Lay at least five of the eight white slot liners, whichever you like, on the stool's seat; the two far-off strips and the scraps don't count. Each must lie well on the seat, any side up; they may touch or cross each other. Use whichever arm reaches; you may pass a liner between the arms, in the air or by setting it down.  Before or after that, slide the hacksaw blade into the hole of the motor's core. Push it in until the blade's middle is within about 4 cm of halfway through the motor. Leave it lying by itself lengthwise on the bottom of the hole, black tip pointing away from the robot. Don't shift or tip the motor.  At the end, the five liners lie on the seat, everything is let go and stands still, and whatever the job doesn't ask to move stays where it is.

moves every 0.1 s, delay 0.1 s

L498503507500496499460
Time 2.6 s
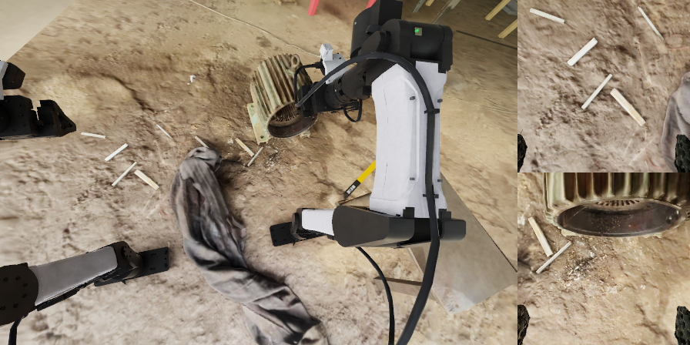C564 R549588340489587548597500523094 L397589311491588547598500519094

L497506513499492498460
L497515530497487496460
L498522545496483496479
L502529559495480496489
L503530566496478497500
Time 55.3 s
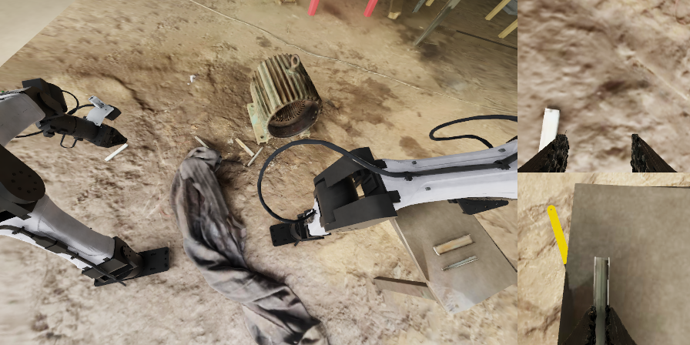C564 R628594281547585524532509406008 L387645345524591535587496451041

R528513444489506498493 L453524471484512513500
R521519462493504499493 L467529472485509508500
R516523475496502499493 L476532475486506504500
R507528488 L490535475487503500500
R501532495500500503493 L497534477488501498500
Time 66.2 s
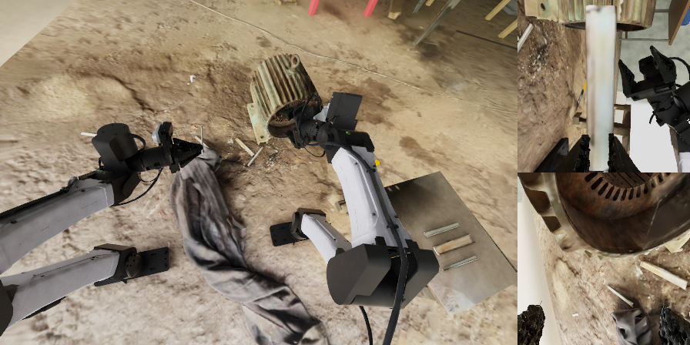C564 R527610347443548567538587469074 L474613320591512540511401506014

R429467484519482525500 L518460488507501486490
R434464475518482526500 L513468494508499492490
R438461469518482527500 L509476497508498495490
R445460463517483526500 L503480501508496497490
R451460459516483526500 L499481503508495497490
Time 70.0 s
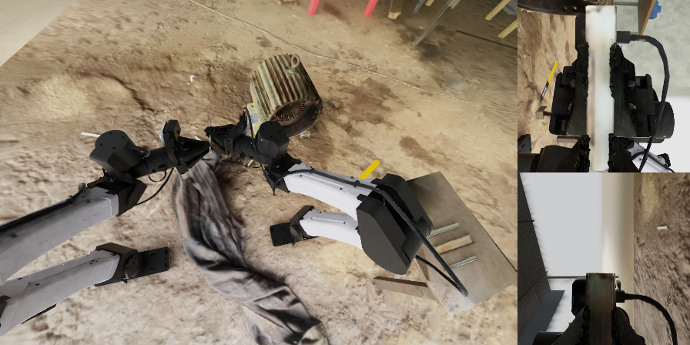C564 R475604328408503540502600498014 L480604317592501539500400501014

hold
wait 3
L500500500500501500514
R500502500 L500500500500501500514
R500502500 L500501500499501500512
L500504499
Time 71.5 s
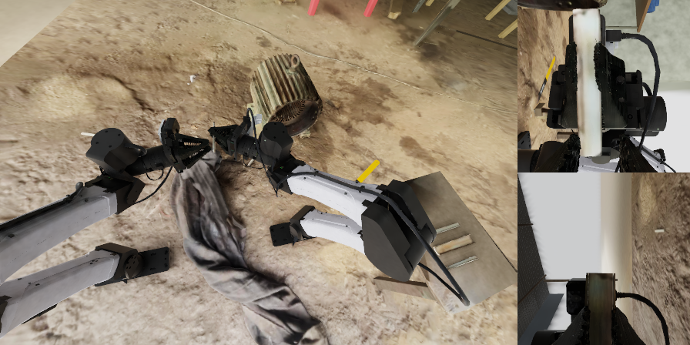C564 R481605330410506544505600496014 L477602317593499538500400498027

R547535516490507477490 L464531512486488508510
R554534519488510474490 L463541526482483511506
R557527519488510473490 L464545536480480513500
R562519513488510474490 L462543543480479515500
R566519506487511474490 L459545546479477517500
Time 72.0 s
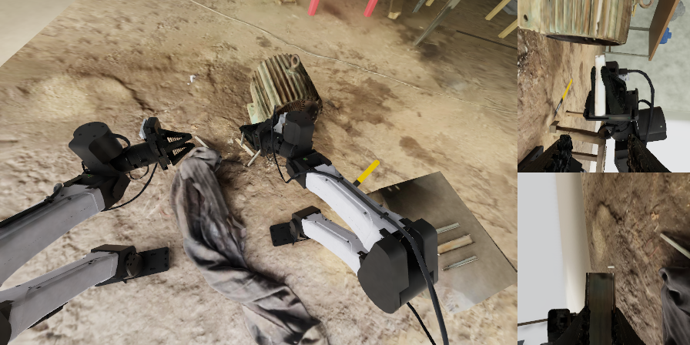C564 R505613342427534560529594482014 L465608326584513552507401512037

R569518497485511475490 L454547543478476519500
R571516492484511476490 L452548538478477520500
R574510488485512477490 L449548533477477520500
R575507485485512477490 L446549529476478521500
R575505479485512478490 L443548524476479521500
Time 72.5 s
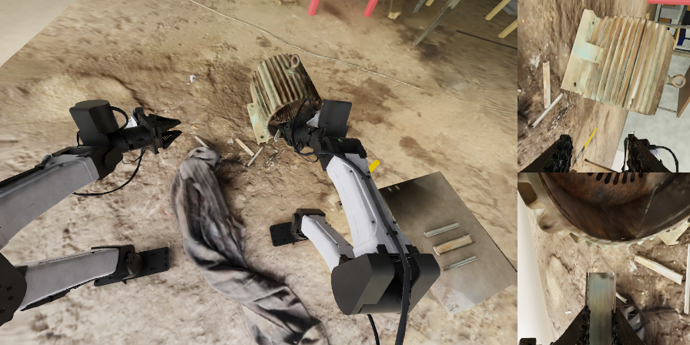C564 R536613344456558569546580462014 L449618344564538567519408534037

R574503475484512478490 L441547520476480522500
R573501469483512479490 L439546515475481522500
R571498465482511480490 L438545511474481522500
R568495460482511481490 L436543506474482522500
R565494456482510482490 L435542502473482523500
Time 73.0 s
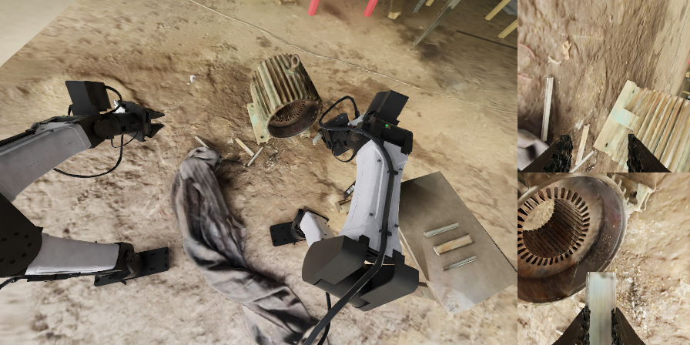C564 R569609337491574567552561440014 L429627357538563568527422557037

R562492452482510484490 L433541497472483523500
R560490449481510485490 L432540494472484523500
R557488446481509486490 L431539489471484523500
R554487444481509487490 L430538486470484523500
R551488441481508489490 L430536482470485522500
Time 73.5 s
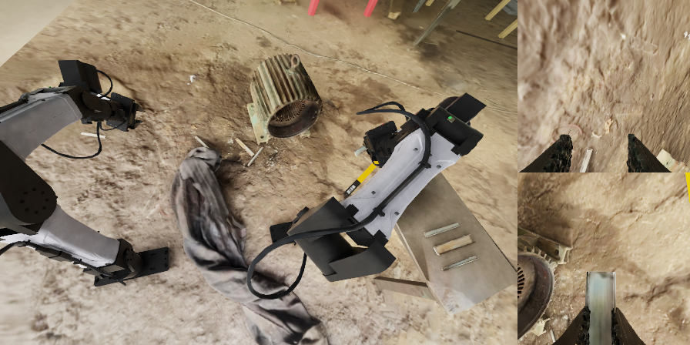C564 R598602319523582553547538421014 L405634365508581558529443577037

R549488440481508490490 L429535479469485522500
R547491437480508492490 L428533474469485522500
R545492436480508493490 L428532471468486523500
R543495434481508495490 L430531467468486522500
R542496433482508496490 L430529466468486522500
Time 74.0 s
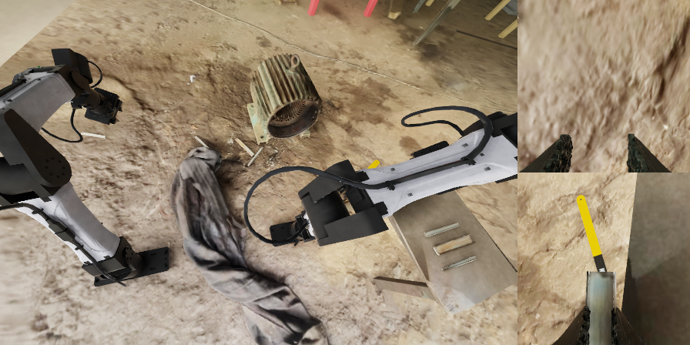C564 R621596295544585530534515407014 L380640368479590538524467591037

R536502441485507497490 L434529466470487521500
R530506450488506498490 L438528467472488520500
R521513468492503498490 L450532469475490516500
R516518480495501498490 L461534473479492512500
R508523490497500501490 L475535473482495508500
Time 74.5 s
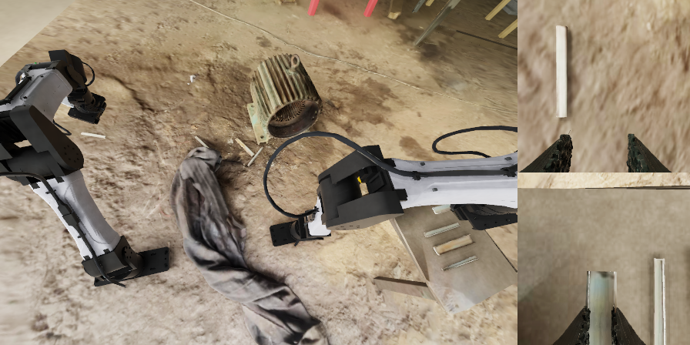C564 R632599276550586514524501403014 L359648368459589520515485598037

R503524495 L485535474484497505500
R500515497499500501490 L491529475486498504500
R498509498 L493529475486499503500
R498502498 L494528475486499503500
R499499498 L493524476487499503500
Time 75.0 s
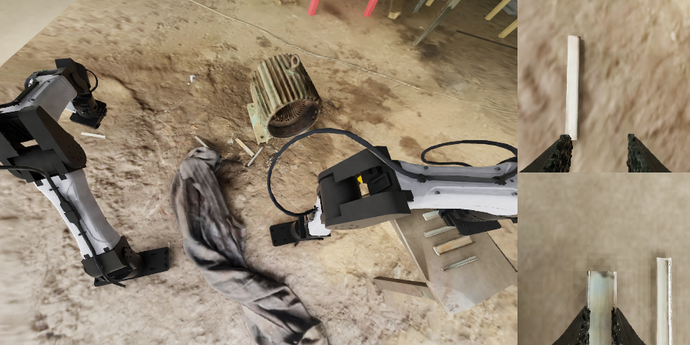C564 R632606275547587513524501403014 L358653366457589516514489598037

L493522477487498503500
R499501498 L493521477487498503500
R498501498 L493521477487498503500
R498501498 L493520477487498503500
R498501499 L495517478488499502500
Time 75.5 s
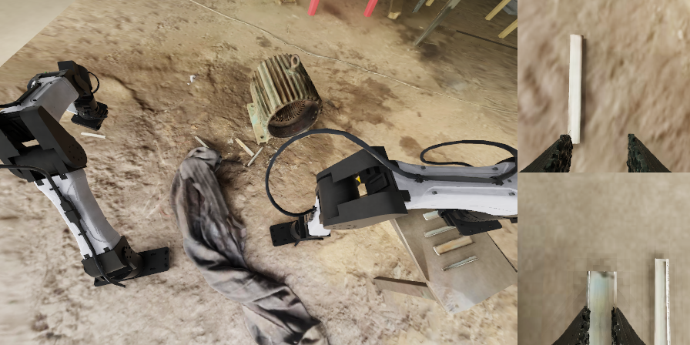C564 R632605275548587513524501403014 L357655365456589513514492599037

L497512481490499501500
L499506486493499501500
L500502492496500500500
L502501495
L502501498
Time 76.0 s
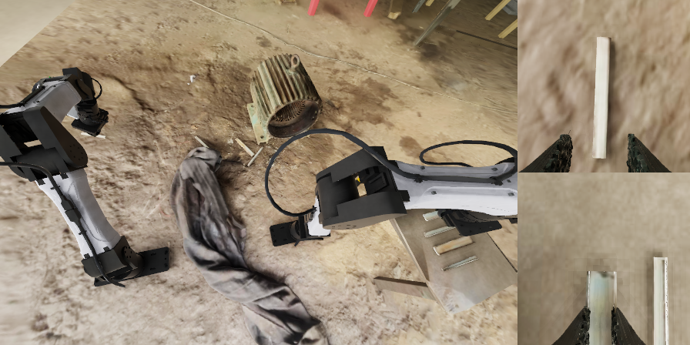C564 R632605275548587513524500403014 L355658361454589506513500599037

hold
L501498501
L501498502
L501498502
L501498502
L500498502
L501498502
L501498502
L501498502
L500498502
L500498502
L500498502
L500498502
R499500500500500501516 L500501502
R499500500500500501516 L499504502
R499500500500500501514 L499506502
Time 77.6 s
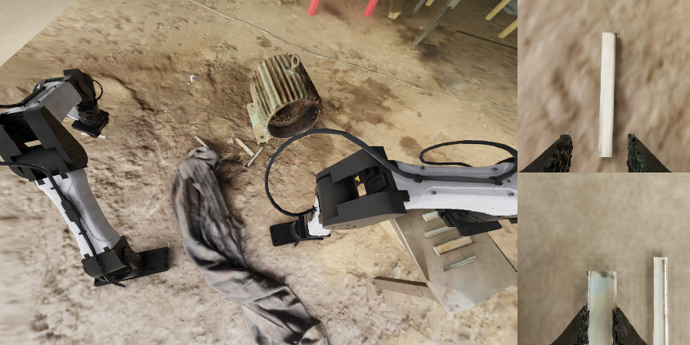C564 R632606275548587512524500403028 L356659360454589505513501599037

L499509501
L499512502
L499512502
L497514503
L497516503
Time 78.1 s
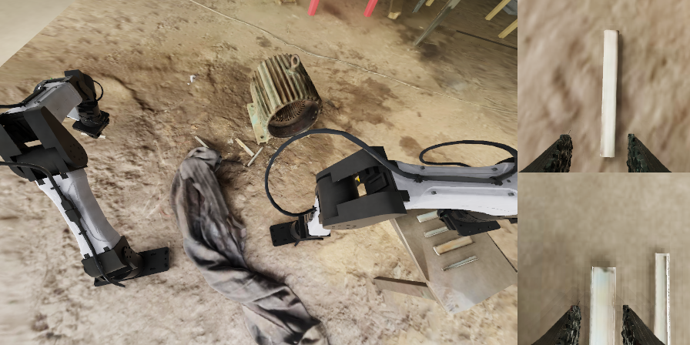C564 R631606275547587512524501403029 L356659360455589505513501599037

L497517504
R502499500 L497518504
R502499500 L498520503
R502499500 L498520503
R502499500 L498520503
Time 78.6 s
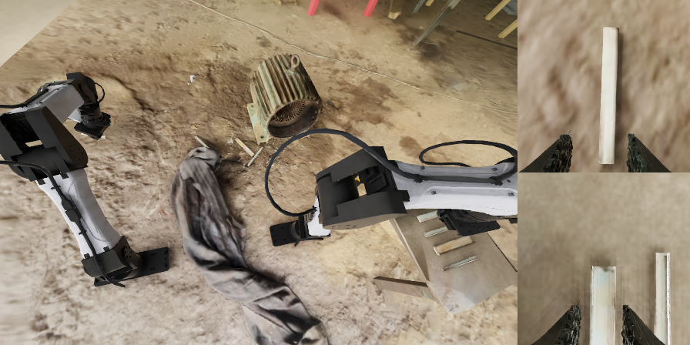C564 R631606275547587512524501403029 L356662360455589505513501599037

R502499500 L498520504
L498520503
L498519503
L498519503
L498517502
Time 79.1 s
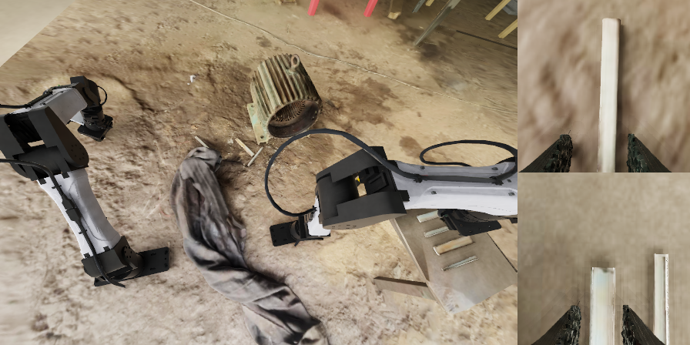C564 R631605275548587512524501403029 L355664360454589505513501599037

L498518501
L499519500
L499520500
R500500500 L500500500500500500500
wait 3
L500502500
L500503500
L500503500500500500463
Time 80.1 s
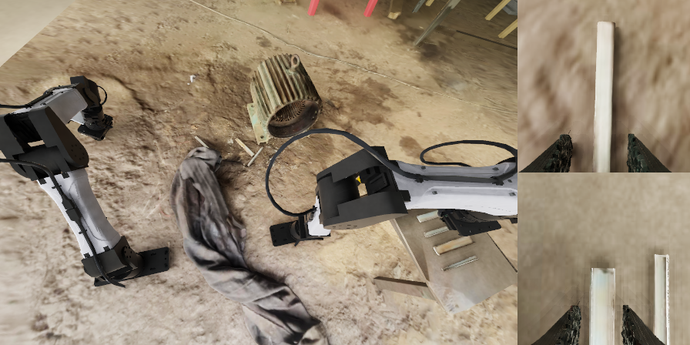C564 R631606275547587512524501403029 L355664361454589506513500599037

L500503500500500500463
L500503500500500500485
L500503500500500500492
L500503500500500500492
L500503500500500500492
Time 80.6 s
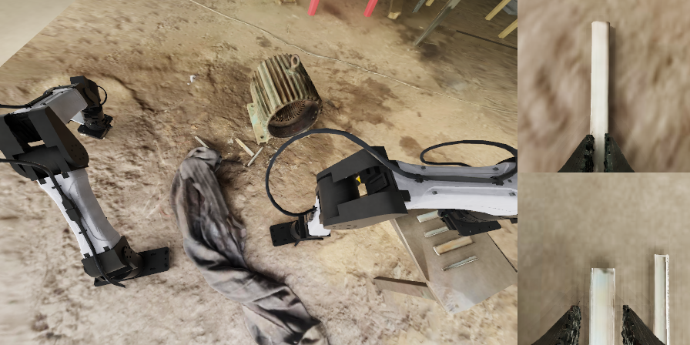C564 R631606275547587512524501403029 L355664361454589506513500599010

L500503500
L500503500
L500503500
L500503500
L500503500
L501503499
L501503499
L501503499
L501503499
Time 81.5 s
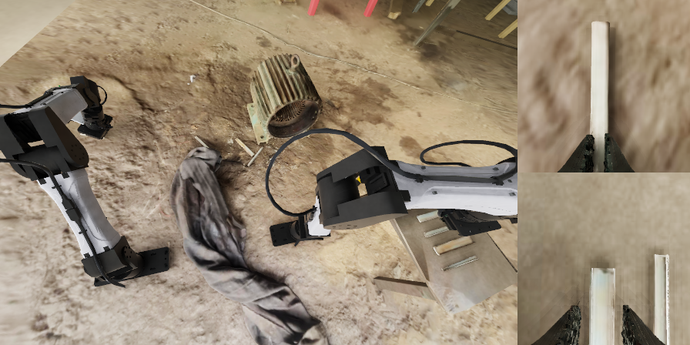C564 R631605275547587512524501403029 L355664361453588506513500599010

L501502499
R497497500500500501500 L502499497499500498491
R495495500500500503500 L503495496498500498491
R492486505502500503500 L508482498500501497491
R490478510504500504500 L513468500503502496491
R483479525507499505540 L527449506509504493491
R477485538511497507540 L540431511515507491492
R466495554515494509522 L556419513523509489491
R459497562518493509500 L571418516528512488491
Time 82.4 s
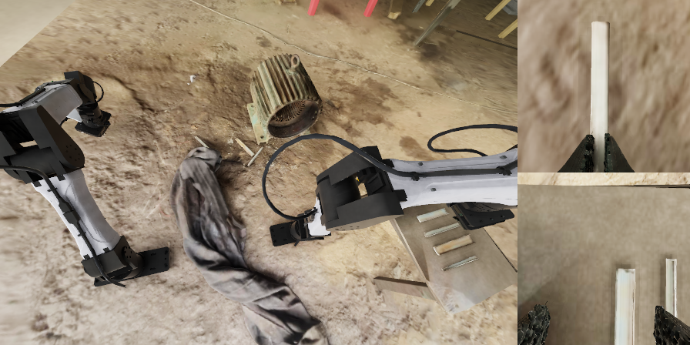C564 R628598283547587518528505404069 L362654361460591515517492598010

R451497567520492509500 L583430515529513485491
R446502567521491511500 L585439518532514483491
R444508564520491514500 L585448515532514482491
R445511563520490516500 L585451512532514481491
R445511561519490516500 L584449510533514480491
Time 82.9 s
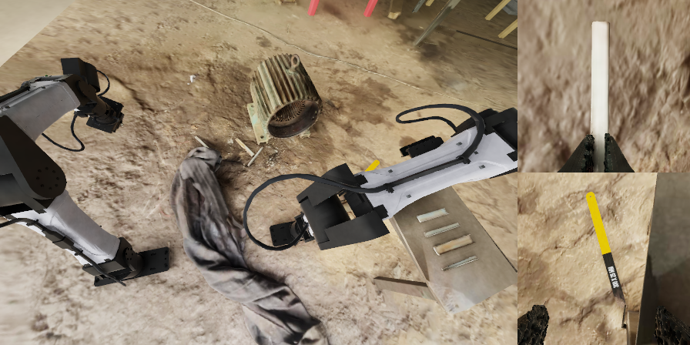C564 R610599308535584541541526413069 L394640358483589543529463588010

R446509560520490516500 L584447509534515479491
R444508557519489516500 L582446505533516479491
R442507555519489517500 L581445502533517478491
R439505553519488518500 L579444497533517478491
R437504551519487519500 L578443493532518478491
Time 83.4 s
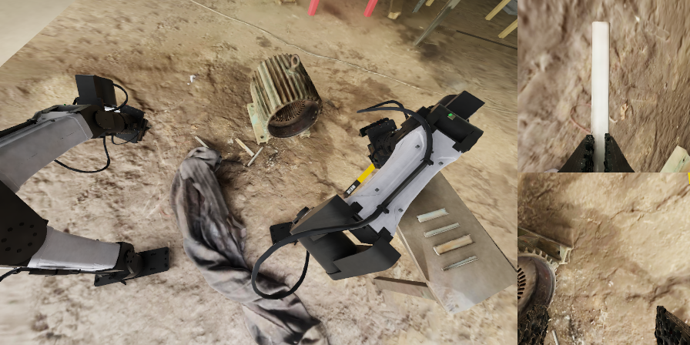C564 R588605329511580559549548427069 L423632352512575565532435569010

R434501547518487520500 L575441488532519477491
R431499544518486521500 L573438485532520477491
R428496539517485522500 L570437479531520477491
R426494535517485522500 L569435475531521476492
R424490529517484523500 L565434469531522476491
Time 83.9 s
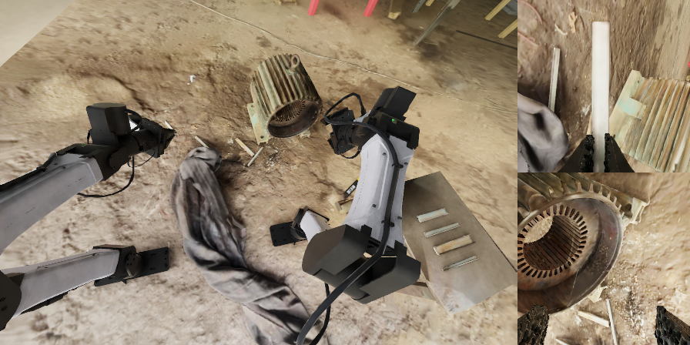C564 R561610343481569570550568447069 L449624341543551575526414544010

R423487524517483523500 L561434464530522476491
R422483516516482524500 L556433459530523477491
R421480511516481524500 L553432455530523477491
R422477502515481525500 L547436456528522478491
R424474495515481525500 L543440457526520480491
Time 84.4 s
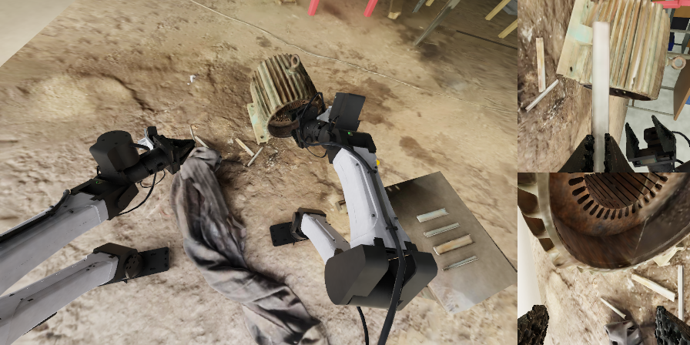C564 R531611348450550570541586468069 L468615324569522569513402518010

R428470487514481525500 L536448469521516484491
R430468481514480525500 L531455478517512487491
R435466473514480525500 L522462489513508491491
R439465466513480525500 L517471496510506493491
R446464461513480525500 L510477499507504495491
